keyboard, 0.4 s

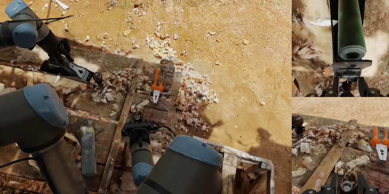R -35 1026 400, -9 49 87, 99 -1 10, 35. L -336 972 637, 37 92 -13, 32 0 95, 33. Camera 1073, 0 90 44, 100 0 0

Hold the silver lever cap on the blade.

R> f1 w1 x1 L> d2 f4 s1 x1
